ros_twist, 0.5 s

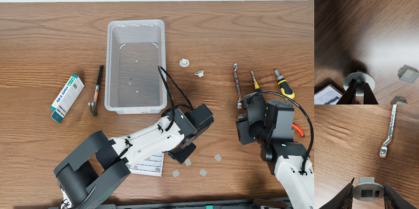R 283 -229 78, 59 18 -79, 29 -96 0, 32. L 200 -20 31, -2 1 -100, -68 -73 0, 10. Camera 24 4 926, 34 3 -94, 0 -100 -3

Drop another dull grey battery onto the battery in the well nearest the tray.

right_twist: {linear: {x: -0.021, y: 0.084, z: 0.008}, angular: {x: -0.15, y: 0.44, z: -0.01}}
right_gripper: {position: 0.026}
left_twist: {linear: {x: 0.004, y: 0.053, z: 0.082}, angular: {x: -0.06, y: -0.07, z: -0.01}}
left_gripper: {position: 0.025}
